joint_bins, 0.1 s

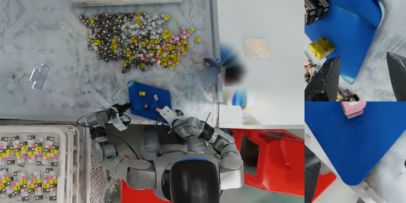R joints -27 -12 55 -3 63 62 -44, 171 15 33, 26 23 -94, 67 -74 0, 82. L joints -19 51 -8 34 112 -67 22, 231 222 39, 28 -53 -80, -27 76 -60, 42. Camera 195 102 1097, 5 -1 -100, -3 -100 0

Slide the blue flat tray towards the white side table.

128 128 128 128 128 127 128 255 127 129 125 128 128 129 129 112
